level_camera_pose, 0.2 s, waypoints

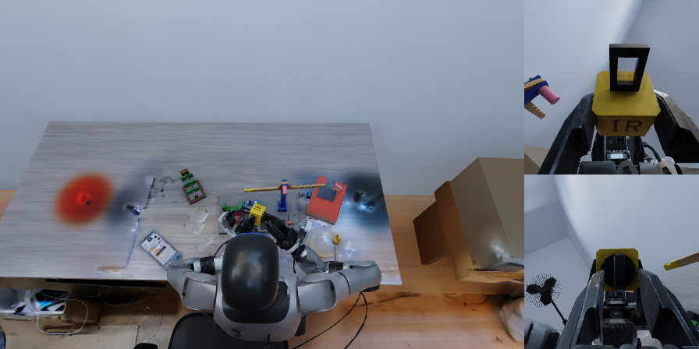R 6 822 311, -68 -44 58, 29 56 77, 29. L -32 813 329, 45 -80 39, -30 -54 -78, 46. Camera 1049, -2 87 50, 100 2 0
R501705328432456558529556577029 L492703332545420539470446422046

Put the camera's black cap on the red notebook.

R501705328432456558529557577028 L492703332545420539470445422002
